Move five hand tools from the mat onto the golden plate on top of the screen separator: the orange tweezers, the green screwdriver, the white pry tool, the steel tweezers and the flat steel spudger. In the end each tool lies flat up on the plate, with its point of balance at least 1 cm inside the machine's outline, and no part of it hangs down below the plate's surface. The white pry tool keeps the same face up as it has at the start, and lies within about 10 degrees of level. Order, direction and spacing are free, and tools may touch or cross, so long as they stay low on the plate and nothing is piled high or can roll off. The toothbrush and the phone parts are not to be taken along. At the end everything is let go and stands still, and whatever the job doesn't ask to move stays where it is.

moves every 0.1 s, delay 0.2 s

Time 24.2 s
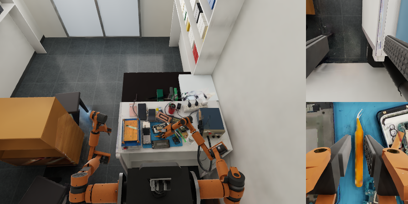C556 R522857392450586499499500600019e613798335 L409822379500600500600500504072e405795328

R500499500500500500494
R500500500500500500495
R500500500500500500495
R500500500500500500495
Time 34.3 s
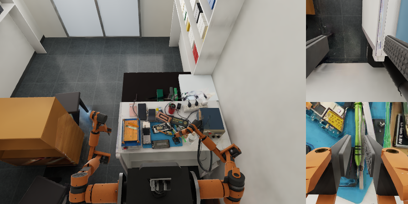C556 R560855396485595529589501545018e635796331 L409822379500600500600500504072e405795328

R500503500
R500502500500499500495
R500501500500499500495
R501501499499500500493
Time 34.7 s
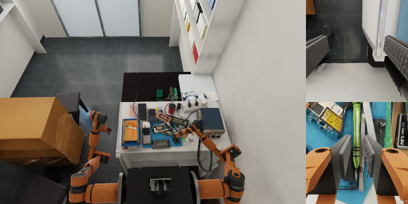C556 R560856396484594529589501545017e635796330 L409822379500600500600500504072e405795328

R501501499499500500494
R500500499500500500495
R500500500500500500495
R500501500500500500495
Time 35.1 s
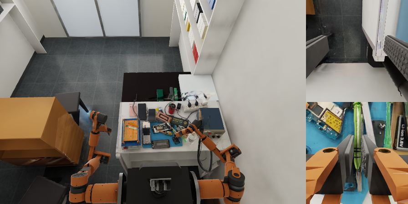C556 R560857396484594529589501546009e635796330 L409822379500600500600500504072e405795328

R500500499500500500495
R500500500500500500507
R500494500
R500488500
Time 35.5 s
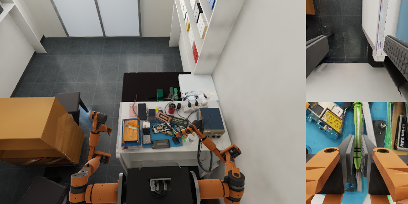C556 R560857396484594529589501546009e635796330 L409822379500600500600500504072e405795328

R501491500
R500490501
R500487501
R500491501
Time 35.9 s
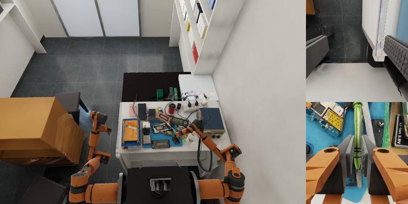C556 R560854395485595528589501546009e635795331 L409822379500600500600500504072e405795328

R499497500
hold
hold
hold
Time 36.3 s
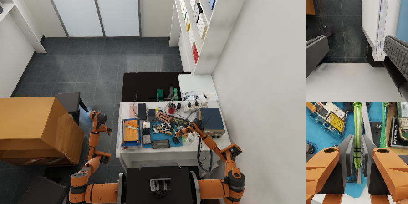C556 R560851396485595528589501546009e633794333 L409822379500600500600500504072e405795328

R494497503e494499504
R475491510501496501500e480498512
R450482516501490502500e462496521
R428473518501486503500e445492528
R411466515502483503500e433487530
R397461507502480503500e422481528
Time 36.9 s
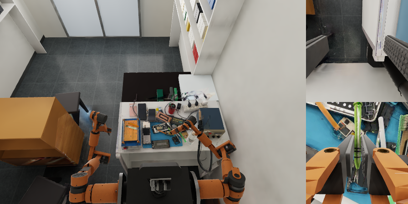C556 R541845400479594527582503557008e618792339 L409822379500600500600500504072e405795328

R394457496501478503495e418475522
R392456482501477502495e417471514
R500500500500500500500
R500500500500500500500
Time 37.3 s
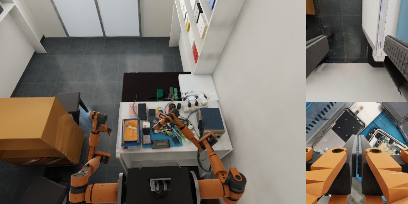C556 R497827398468592520560504580000e592785347 L409822379500600500600500504072e405795328

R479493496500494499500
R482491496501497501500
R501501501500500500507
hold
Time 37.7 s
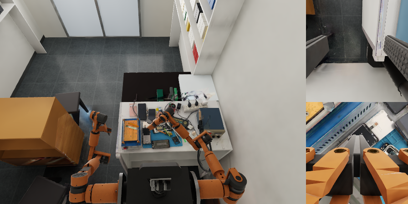C556 R496826398467592520560504580000e585782348 L409822379500600500600500504072e405795328

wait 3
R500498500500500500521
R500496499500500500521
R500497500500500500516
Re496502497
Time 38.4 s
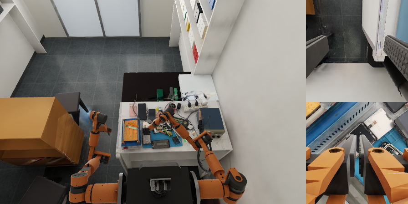C556 R497827398468592520560503580010e585783348 L409822379500600500600500504072e405795328

Re496503497
hold
hold
hold
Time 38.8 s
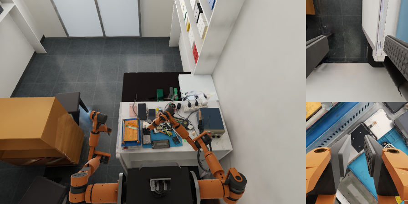C556 R497826398467592520560503580019e586784347 L409822379500600500600500504072e405795328

R510505504501503501500e509505498
R535519512503509502500e535517492
R565535515505514503500e562529481
R583545508506516503500e580533468
R588547495505516502500e585528460
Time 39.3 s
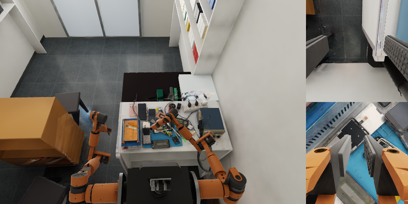C556 R507831402467591526567503575019e595787344 L409822379500600500600500504072e405795328

R576540484503512501500e573519459
R550526485502506500500e547510471
R520510493e518503488
R504502498
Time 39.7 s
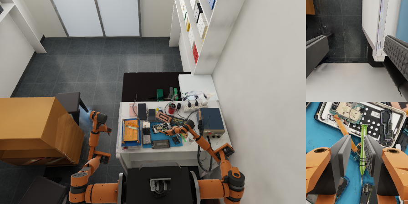C556 R541850400471588538580500559019e626798331 L409822379500600500600500504072e405795328

hold
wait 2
R498505503500501500500
R496509504500502500500
R496510503
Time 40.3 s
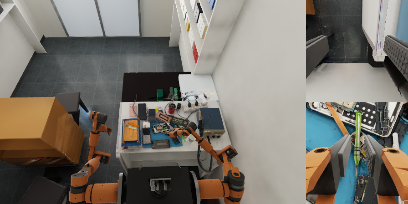C556 R541850400471587539581501559019e629799329 L409822379500600500600500504072e405795328

R497510502
R499506501
R500504500
R500506500
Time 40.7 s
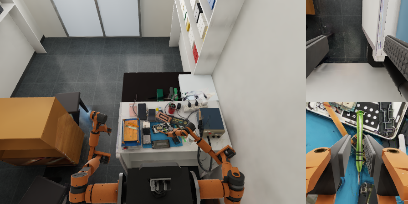C556 R540854401471587539582501558019e627800329 L409822379500600500600500504072e405795328

R500505500
R500503500
R500501500500501500495
R500500500500500500495
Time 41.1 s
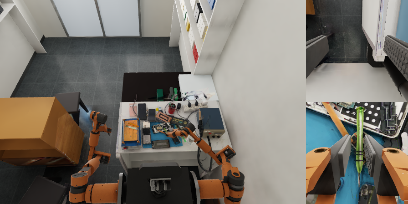C556 R540856401471587539582501558019e627800328 L409822379500600500600500504072e405795328

R500500500500500500495
R500500500500500500494
R500500501500500500495
R500500500500500500495
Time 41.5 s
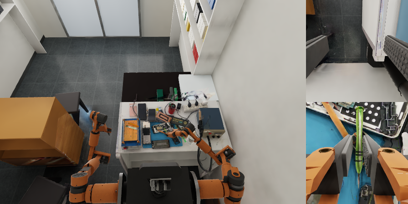C556 R540856401472587539582501558012e627800328 L409822379500600500600500504072e405795328

R500500500500500500495
R500500500500500500495
R500500500500500500495
R500495500500500500507
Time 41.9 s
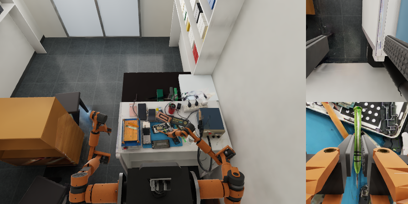C556 R540856401472587539582501558009e627800328 L409822379500600500600500504072e405795328

R500489500
R500488500
R500487501
R500487500
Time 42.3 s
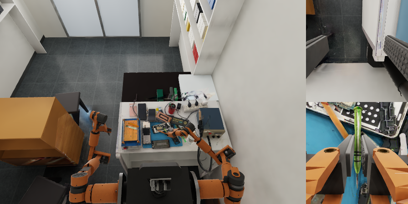C556 R540853400472588539582500558009e627800329 L409822379500600500600500504072e405795328

R500487500
R500493501
hold
hold
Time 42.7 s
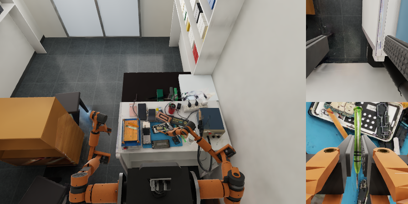C556 R540848401472587539582500558009e627798331 L409822379500600500600500504072e405795328

hold
R494497502e494499504
R476490507499496500500e479496513
R453480512499491500500e460492523
R434471512499488500500e444486528
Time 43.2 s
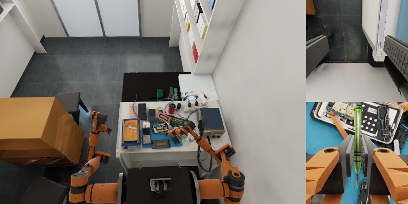C556 R536847402472588538580500560009e620797334 L409822379500600500600500504072e405795328

R418463505499485500500e431479530
R408458495499482500500e424472527
R403457482498480499500e419466520
R409458471498479497500e421463512
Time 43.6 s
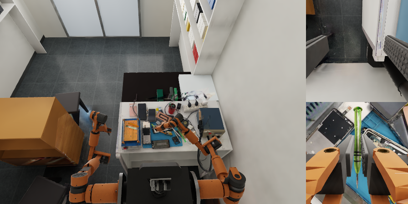C556 R503832403464589529565501576009e595789343 L409822379500600500600500504072e405795328

R420462463498480496500e429463504
R433470459499482496500e441468498
R452479465499485497500e457475495
R471487476499491498500e474486495
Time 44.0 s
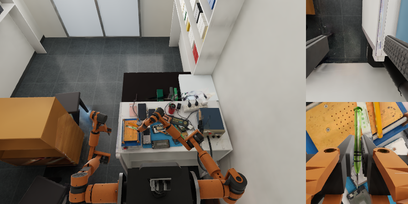C556 R469817387462591515539501592009e567776346 L409822379500600500600500504072e405795328

R489495491500497499500e490495498
R498498498
hold
hold
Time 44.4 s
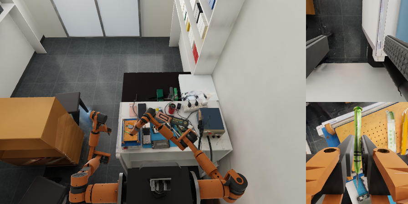C556 R462814381463592512532501595009e557770344 L409822379500600500600500504072e405795328

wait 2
R499506500
R499512500
R500508500
R500509500499500499500
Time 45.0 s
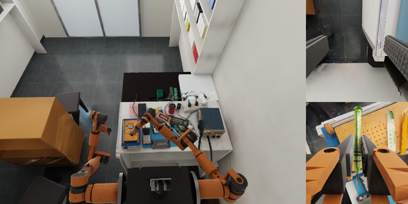C556 R462816381463592512532501595009e557771343 L409822379500600500600500504072e405795328

R499513500e493505493
R500508500e494505493
R500508499500500499500
R500512500
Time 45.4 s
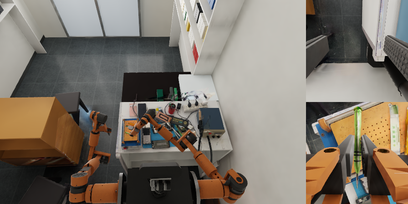C556 R462820381464593511532501595009e557773342 L409822379500600500600500504072e405795328

R499508500
R499508500499500499500
R500512500
R500508500
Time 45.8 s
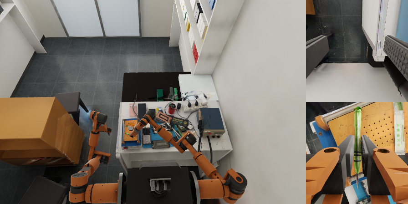C556 R462824381465593511532501595009e556774340 L409822379500600500600500504072e405795328

R500507500
R500509500e496506493
R500507499e496505493
R500505499
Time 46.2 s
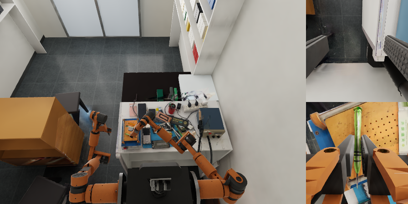C556 R462828381466593511532501595009e556775339 L409822379500600500600500504072e405795328

R499502500500500500514
R500501500500500500510
R500500500500500500507
hold
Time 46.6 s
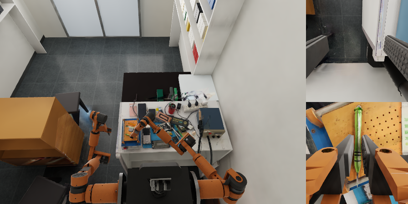C556 R462829381466593511532501595018e555776338 L409822379500600500600500504072e405795328

hold
hold
R500495500
R500490500
R500488500
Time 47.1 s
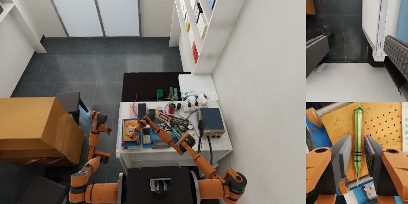C556 R462828381466593511532501595018e555776338 L409822379500600500600500504072e405795328

R500488500
R500488500
R500488500501500501500
R500488500
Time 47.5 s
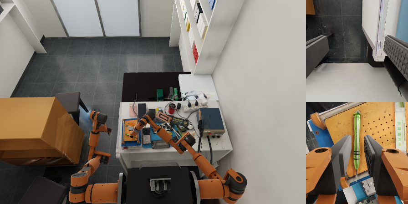C556 R462823381466593511532500595018e555774339 L409822379500600500600500504072e405795328

R500488500
R500494500
hold
hold
